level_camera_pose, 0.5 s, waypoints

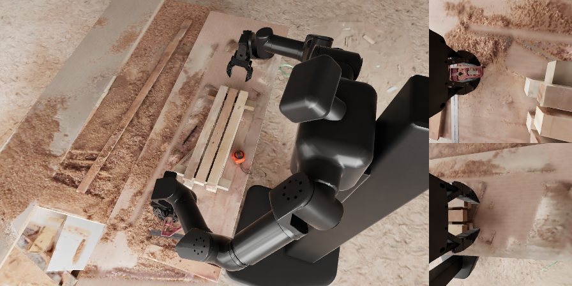R 124 1222 1102, -6 100 2, 95 6 -31, 76. L -187 1294 391, 0 100 0, 99 0 -17, 34. Camera 1329, 0 86 50, 100 0 0
R531805525494600502595506469076 L453823348500600500599500483034

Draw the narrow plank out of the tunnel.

R531805525494600502595506469075 L452823341499600499598501522000
